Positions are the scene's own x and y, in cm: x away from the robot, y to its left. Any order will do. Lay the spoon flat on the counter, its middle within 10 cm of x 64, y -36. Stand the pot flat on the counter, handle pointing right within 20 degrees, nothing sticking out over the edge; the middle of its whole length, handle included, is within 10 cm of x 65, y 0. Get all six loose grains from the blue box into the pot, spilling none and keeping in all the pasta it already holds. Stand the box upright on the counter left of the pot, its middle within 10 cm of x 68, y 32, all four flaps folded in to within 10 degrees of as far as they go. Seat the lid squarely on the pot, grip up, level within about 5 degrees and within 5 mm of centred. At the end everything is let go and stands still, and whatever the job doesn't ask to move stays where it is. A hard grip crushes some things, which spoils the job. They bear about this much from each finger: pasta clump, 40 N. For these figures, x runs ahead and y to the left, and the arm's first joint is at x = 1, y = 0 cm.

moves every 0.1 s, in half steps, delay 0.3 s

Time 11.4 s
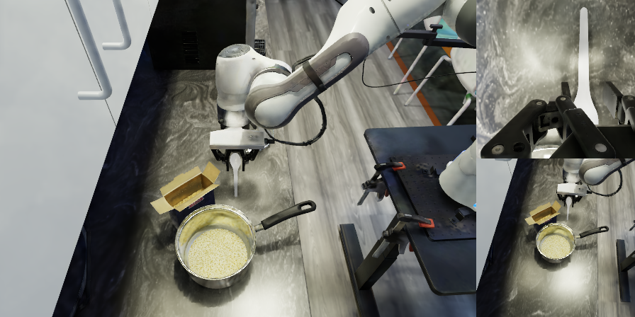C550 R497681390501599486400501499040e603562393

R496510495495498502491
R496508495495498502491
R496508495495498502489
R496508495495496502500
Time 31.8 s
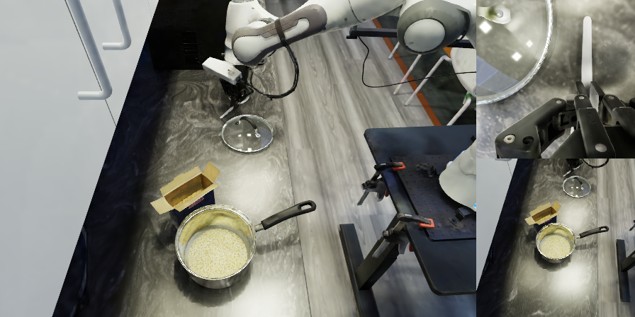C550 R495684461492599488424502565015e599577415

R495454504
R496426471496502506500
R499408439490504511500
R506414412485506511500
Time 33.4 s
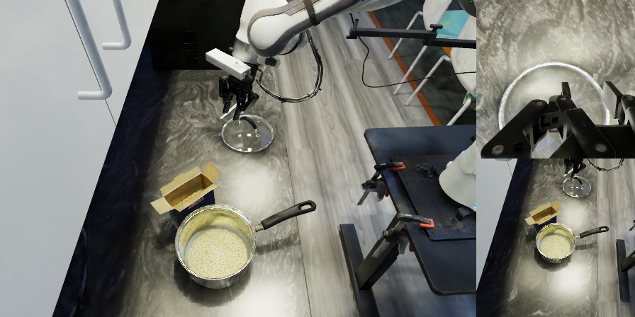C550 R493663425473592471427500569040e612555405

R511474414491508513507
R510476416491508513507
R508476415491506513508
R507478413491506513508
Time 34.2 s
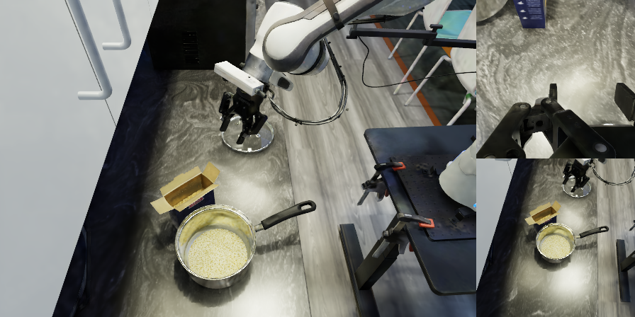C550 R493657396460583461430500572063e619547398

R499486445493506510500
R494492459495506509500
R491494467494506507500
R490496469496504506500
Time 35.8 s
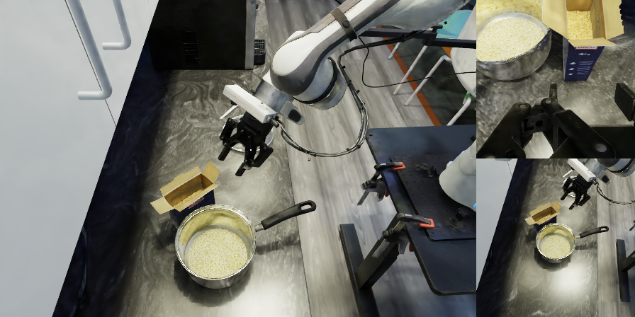C550 R493655370449572453433501574063e621546394

R483502501
R485500500
R487500501
R490498502
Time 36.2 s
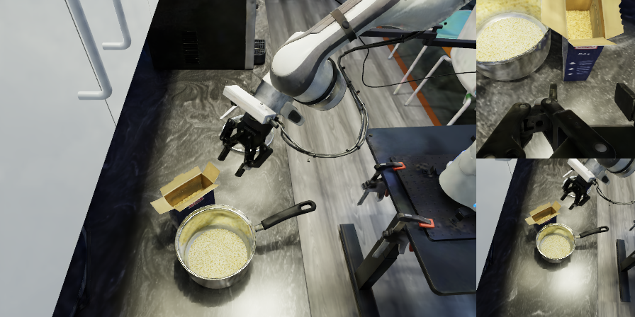C550 R492655370448572454434501575063e620546394

R495498502
hold
hold
hold
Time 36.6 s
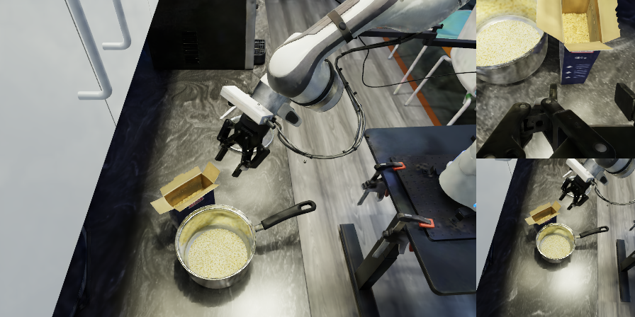C550 R491655370447572454434500575063e619547394

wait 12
R491524489
R477548478
R468560473498498501500
R452572467
R439578466
R441568472
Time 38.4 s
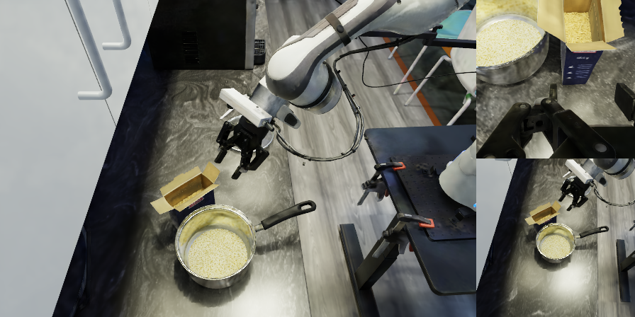C550 R490658368448572453434501575063e617548393

R435568468502500505500
R432568465502500505500
R440554470502500505500
R447548476502500505500
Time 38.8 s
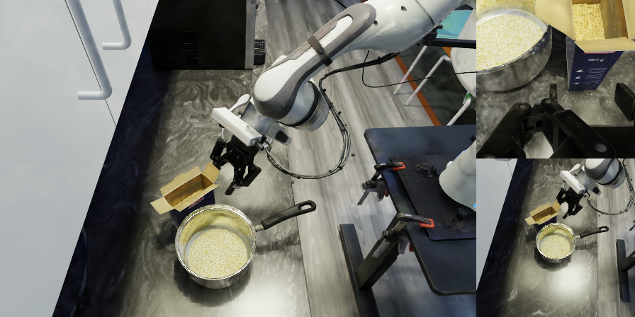C550 R486668363450572452433503575063e610555393

R452540482502500505500
R462526493502500505500
R471516500504500505500
R478510505504500505500
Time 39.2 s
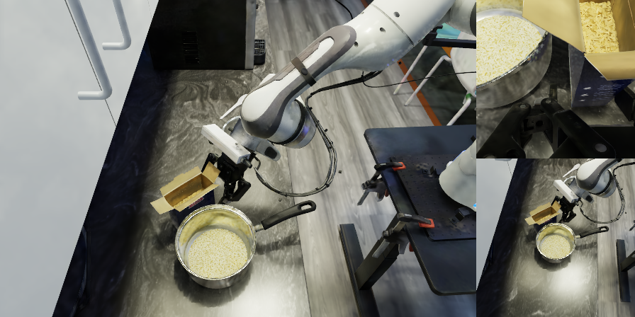C550 R480675358450572452433503575063e603562392

R485506505504500505500
R487506506504500505495
R489506505506500504495
R490508502504498505460
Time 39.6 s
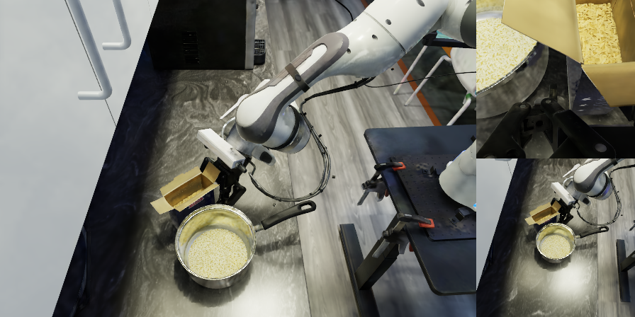C550 R477677357449571452434503575063e601565391

R493506499503498503460
R497504499501498502460
R498500501500500500460
R501500502500500500460
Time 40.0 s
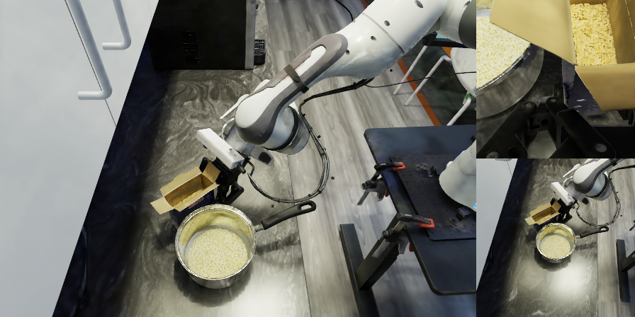C550 R476677358448571453434501575051e601565391

R501500502500500500460
R501500502500500500460
hold
hold
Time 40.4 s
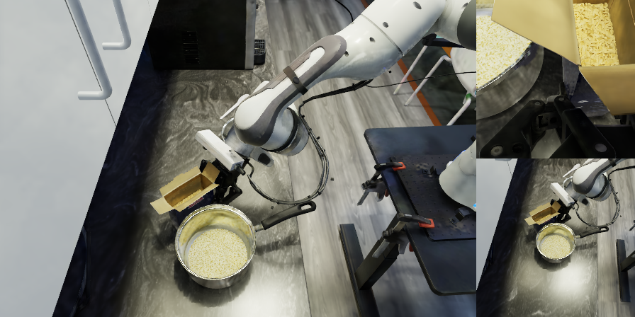C550 R476678357448571453433500575043e600566391

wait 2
R495454502501500506490
R488408503500498511490
R479376503505492526490
R474354501508488538490
R474356501514484544490
R476372500518482545490
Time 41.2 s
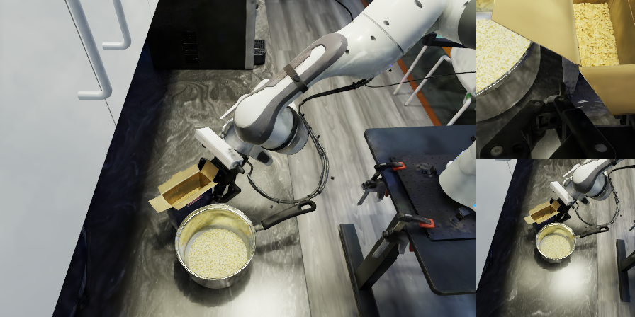C550 R474674358446570454433497574043e601565392

R476390500523480542490
R475402498524478539490
R473410494526476539490
R473414493528476538490
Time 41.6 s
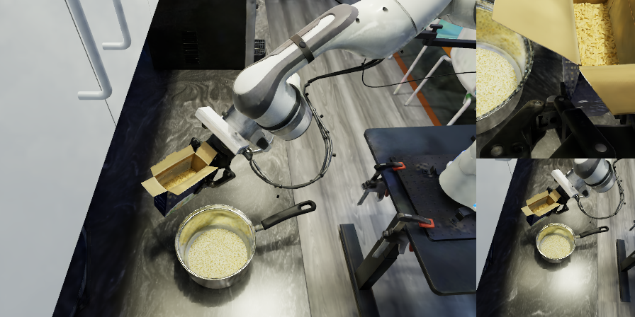C550 R469657358435561455430476567043e604561395

R473418493530476537490
R472420491530476537490
R471424489529474535490
R471428489529474535490
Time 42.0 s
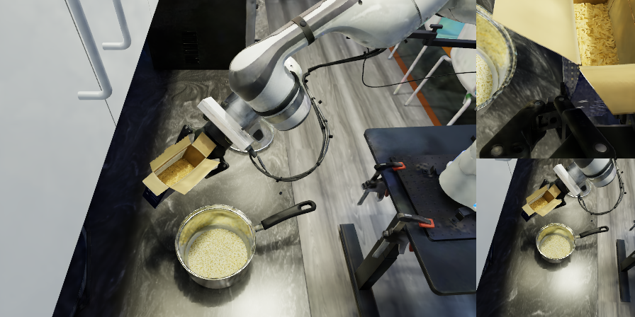C550 R464646359430555455429453553043e605560396

R472432486531472534490
R471436485531470534490
R471440480530470532490
R470442476530468532490
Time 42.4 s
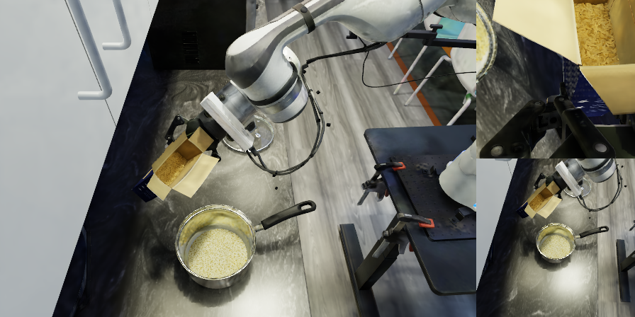C550 R460638358427551455433433533043e606560396

R469448470529466531490
R469452466529464531490
R471458460529464531490
R473462455529464531490
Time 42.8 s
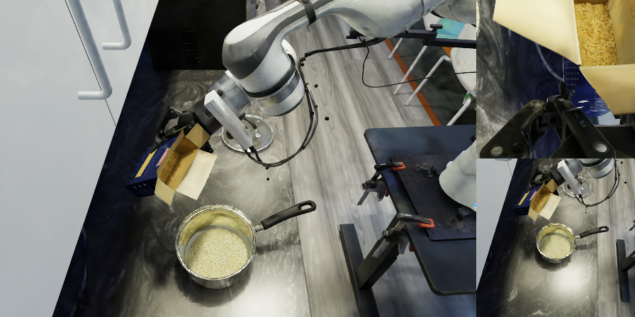C550 R456631358425547453442419511043e605560396

R481472447531464530490
R485480443531464530490
R493488442531462530490
R499494444531462530490
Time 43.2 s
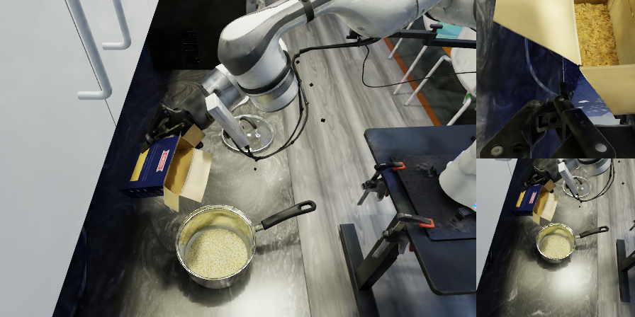C550 R452627355427545449455412487043e604562396

R500492456521472521490
R502494462518474520490
R506492464517474519490
R506492464517474519490
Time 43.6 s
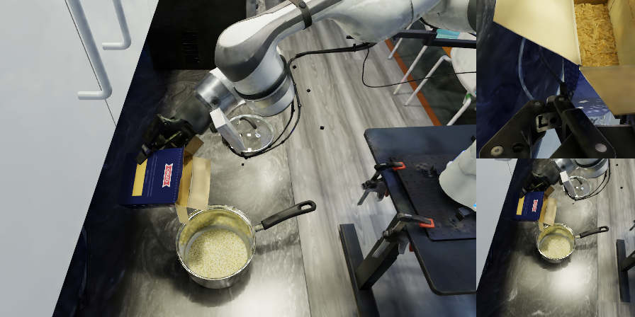C550 R451628349430544444471411466043e602564396

R506490471510480513490
R507490473510480513490
R507492473510478513490
R509492472514476516490
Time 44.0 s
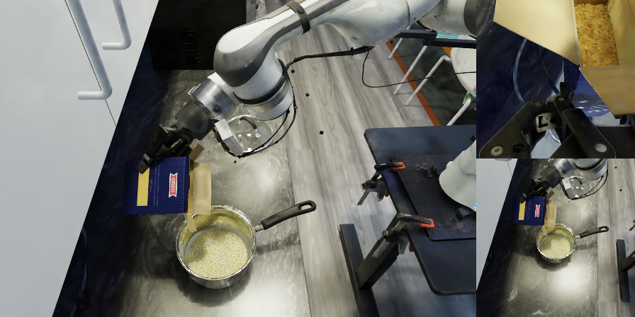C550 R451629346432545442482413454043e601565396

R510492474513478514490
R507490477507484510490
R506486480502488505490
R505484482499492503490
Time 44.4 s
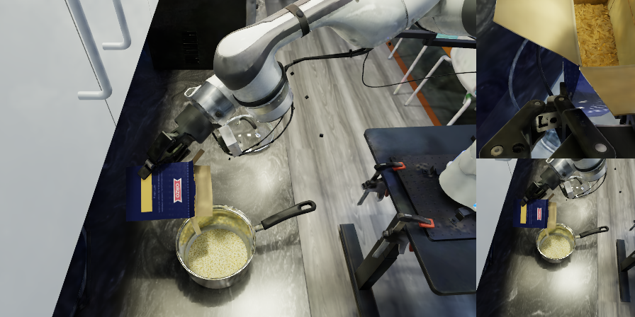C550 R452631344434545440492416446043e601566396

R504482485499492503490
R504482485498492501490
R504482485498494501490
R504486489
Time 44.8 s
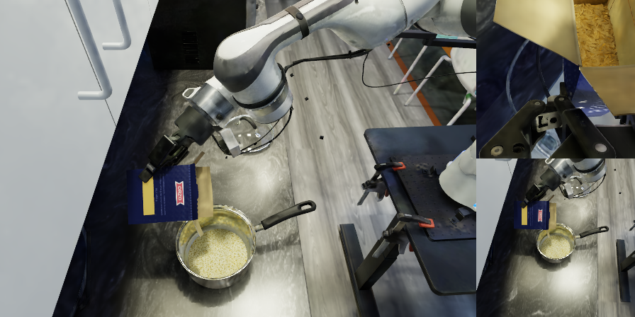C550 R452631343435545439495418444043e601566396

R504490494
R505494496
R505496498
R504498498
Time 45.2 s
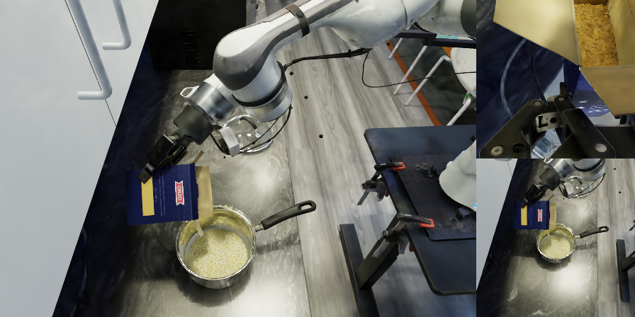C550 R452630342436544437498417444043e601566396

R504498500
R504498500
R504500500
R504502500
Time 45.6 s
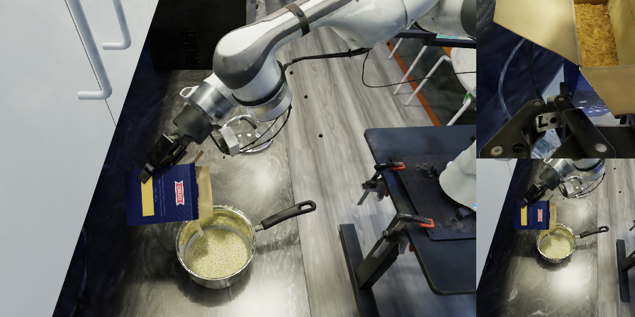C550 R452629341436544437498417444043e601566396

R504504500
R504504500
R504504500
R504502500
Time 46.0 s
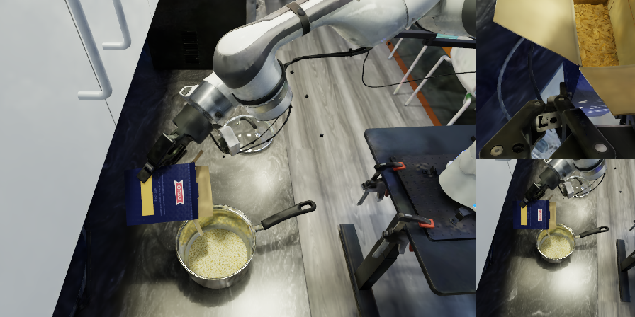C550 R452629341436544437498417444043e601566396

R503502501
hold
hold
hold
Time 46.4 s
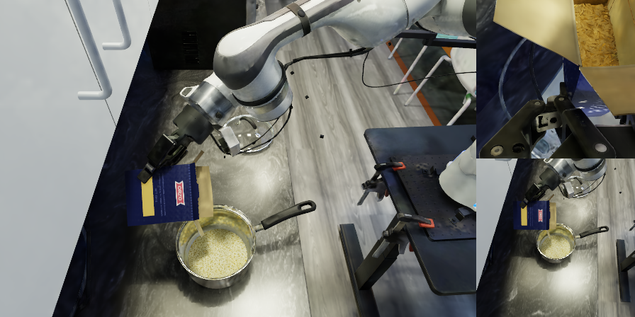C550 R453629341436544437498417444043e601565396

hold
R499494483509490509490
R498486466518480516490
R498480452526472523490
R498476446529468531490
R496472447529468535490
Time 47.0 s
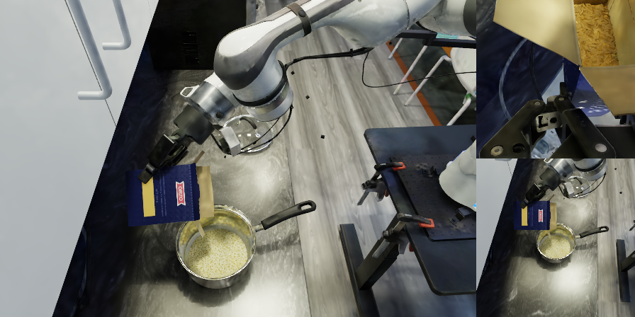C550 R453629340437545437499418443043e601565395

R497474451530468537490
R501474453528468538490
R505474452526466539490
R512476453523466542490
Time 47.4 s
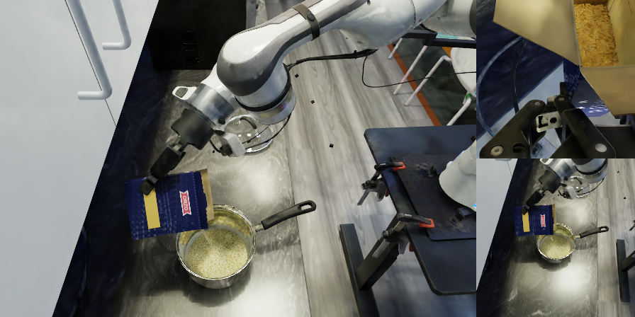C550 R455626332441546434520429432043e602564393

R515478456522468543490
R523480459518468545490
R528484465516470545490
R534486474513470547490
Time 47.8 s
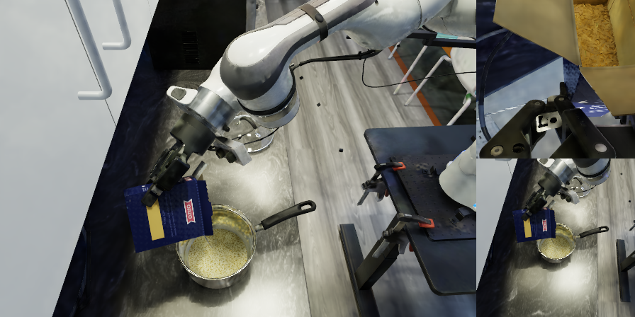C550 R457623325443545431539441429043e602564392

R536488477511472548490
R538488483506472548490
R540488486503472549490
R542490490498472549490
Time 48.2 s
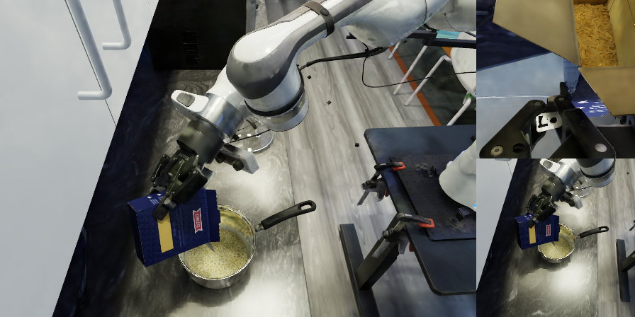C550 R463620317446540426561457433043e603563395

R544488495492472550490
R543488503487472550490
R541484508483472549490
R538484516478470547490
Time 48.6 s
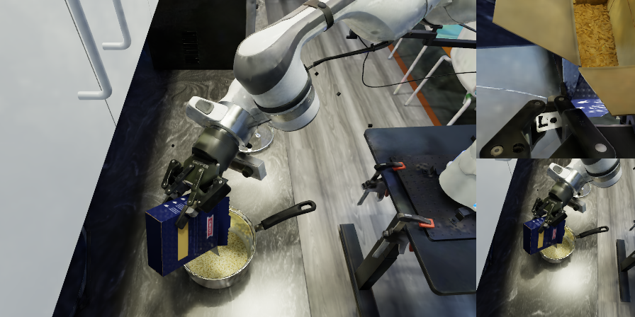C550 R471621313450532419577474442043e604562402

R534480522475472546490
R516476521477480537490
R511476524475482533490
R508474523476482530490
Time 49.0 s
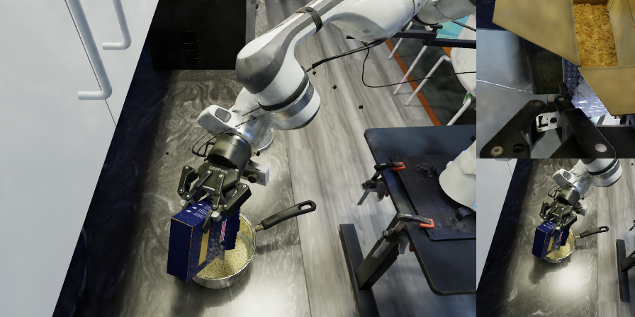C550 R480623313459519410589487457043e605566411

R507474521477482528490
R497474523480488524490
R490474526481490522490
R486474526480490520490
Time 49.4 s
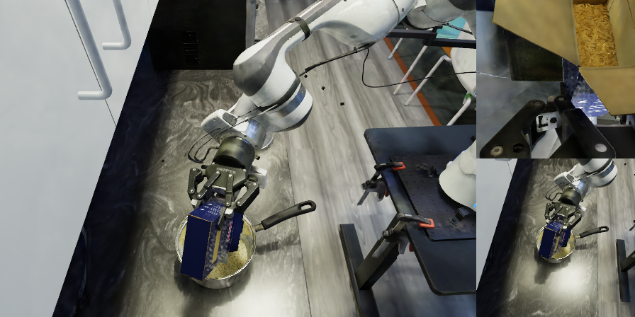C550 R485624314469506405595493468043e604571418

R483474530478488519490
R482478532478488519490
R480482533480490518490
R476482529483494516490
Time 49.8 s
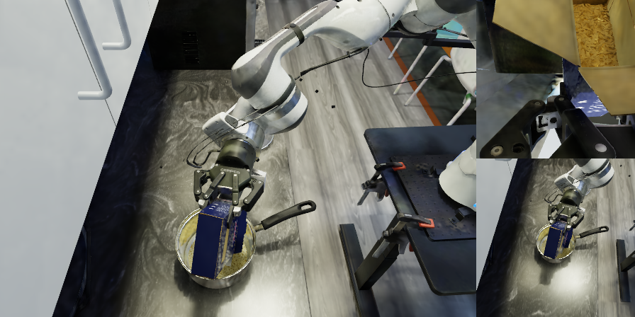C550 R489625315476499403597496476043e603575421

R472480526487500515490
R472478521491502513490
R473476519492502512490
R473476519492502512490
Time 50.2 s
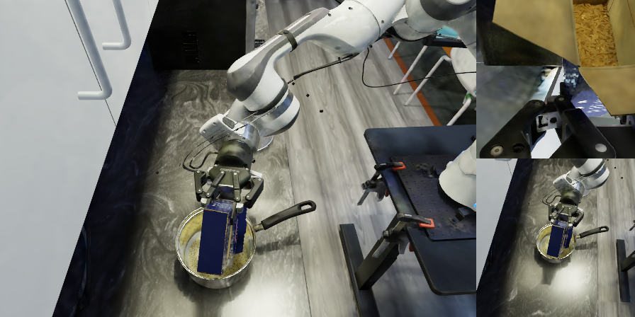C550 R490625317482492402598497482043e601580423

R473476519492502512490
R476482515494504511490
R483488510494502507490
R493494503495502504490
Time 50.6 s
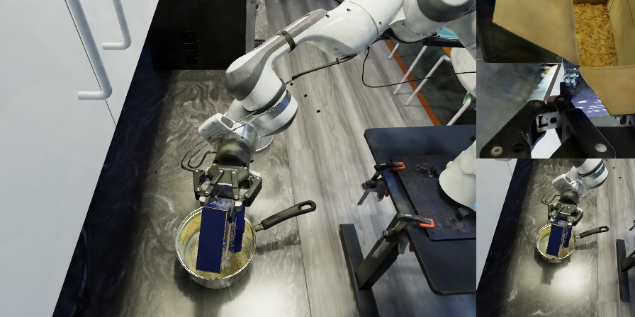C550 R489624318483491402598498483043e601581423

hold
hold
hold
hold
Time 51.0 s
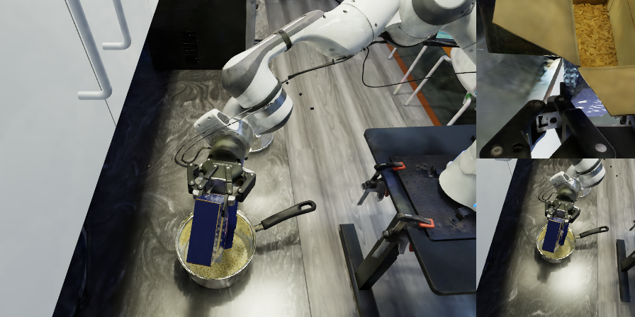C550 R486622320482487402598502481043e600583424

hold
hold
hold
R504502498
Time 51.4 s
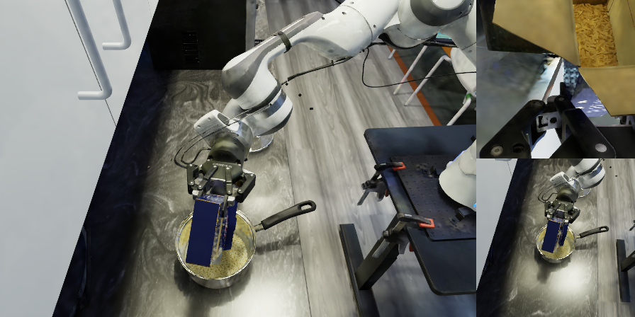C550 R486622319482486403598502481043e600584424

R504502498
R504502498
R504502498
R504502498
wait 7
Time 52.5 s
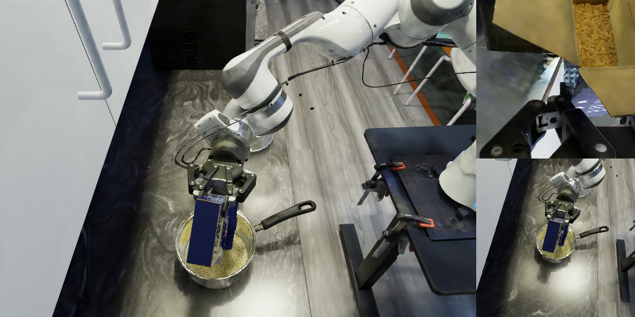C550 R486622319482486403598502481043e600584424

hold
hold
hold
R509498491513498509490
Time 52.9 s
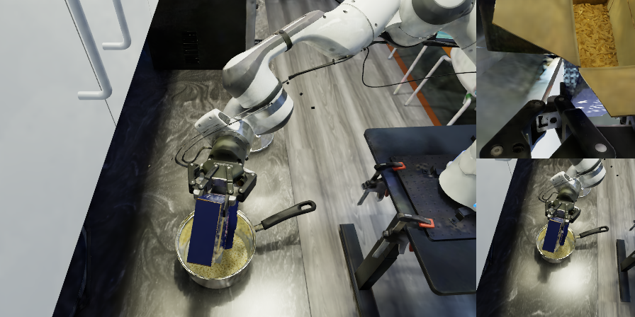C550 R486622320482487403598502481043e600583424

R518492481526498519490
R529490472537496529490
R535484466544494535490
R540486462548492538490
R540488462550492537490
R540494462550492537490
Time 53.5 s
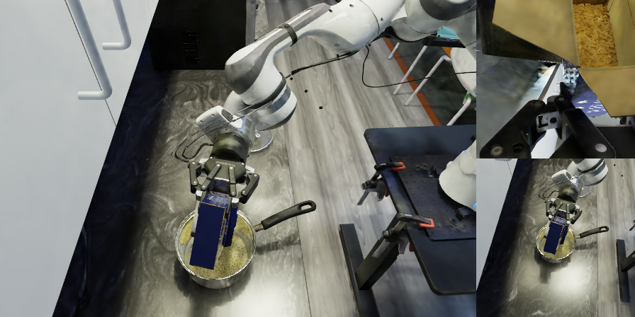C550 R488621318483496402598511483043e602579423

R539496465550492537490
R539498465548490538490
R540498467548490538490
R541498468548488538490
